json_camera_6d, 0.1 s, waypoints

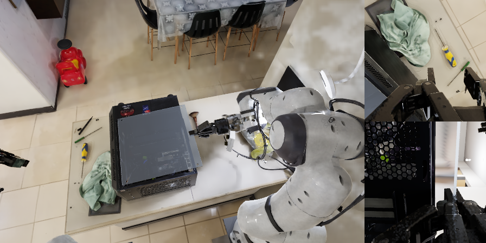R 44 55 935, -97 22 -5, -7 -51 -86, 5. L -527 127 650, 6 38 92, -94 -28 18, 41. Camera 1041, 0 -53 -85
{"right": {"position": [0.044, 0.055, 0.935], "rotation": [0.215, 0.829, -0.516, -0.074, -0.513, -0.855], "gripper": 0.005}, "left": {"position": [-0.527, 0.127, 0.650], "rotation": [-0.328, 0.879, -0.346, -0.943, -0.283, 0.177], "gripper": 0.041}}

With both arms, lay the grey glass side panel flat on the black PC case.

{"right": {"position": [0.046, 0.062, 0.944], "rotation": [0.216, 0.825, -0.522, -0.034, -0.527, -0.849], "gripper": 0.000}, "left": {"position": [-0.528, 0.127, 0.650], "rotation": [-0.329, 0.880, -0.344, -0.942, -0.281, 0.183], "gripper": 0.040}}
